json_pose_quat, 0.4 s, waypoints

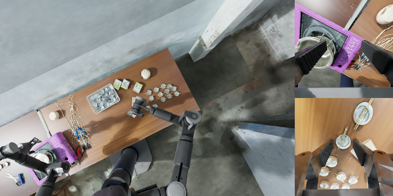R 457 -311 33, 0 0 -100, 87 50 0, 47. L 455 431 203, -4 4 -100, 67 -74 -6, 74. Camera 436 -383 1431, 7 -2 -100, -33 -94 0
{"right": {"position": [0.457, -0.311, 0.033], "rotation": [0.000, -0.500, -0.866, 0.002], "gripper": 0.047}, "left": {"position": [0.455, 0.431, 0.203], "rotation": [0.027, -0.933, -0.358, 0.013], "gripper": 0.074}}

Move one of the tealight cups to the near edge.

{"right": {"position": [0.456, -0.313, 0.019], "rotation": [0.002, -0.499, -0.867, 0.002]}, "left": {"position": [0.455, 0.433, 0.205], "rotation": [0.028, -0.933, -0.358, 0.012]}}
